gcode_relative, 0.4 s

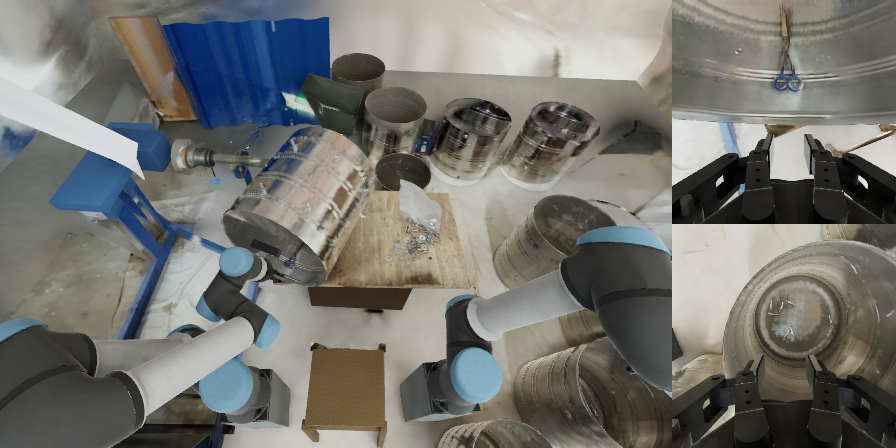R 13 -857 69, 0 0 -100, -22 -98 0, 40. L 346 241 106, 31 -16 -94, -43 -90 1, 30. Camera -126 40 1070, 57 -2 -82, -3 -100 0

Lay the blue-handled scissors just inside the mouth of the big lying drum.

T1 G91 G1 X0.0 Y0.0 Z0.0 A0.0 B0.0 C0.0 S39.7
T2 G91 G1 X0.0 Y0.0 Z0.0 A0.0 B0.0 C0.0 S29.6
